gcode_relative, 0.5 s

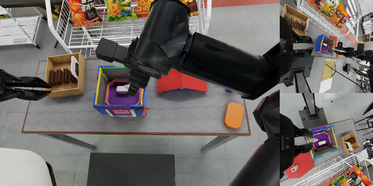R 411 -93 211, 9 31 -95, 95 -31 -1, 23. L 386 177 284, 16 -68 -71, -97 -23 0, 18. Camera 135 -192 839, 37 11 -92, 0 -99 -12

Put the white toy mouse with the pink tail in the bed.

T1 G91 G1 X-1.2 Y50.2 Z-48.6 A-0.1 B0.0 C12.4 S0.0
T2 G91 G1 X0.0 Y0.0 Z0.0 A0.0 B0.0 C0.0 S19.2
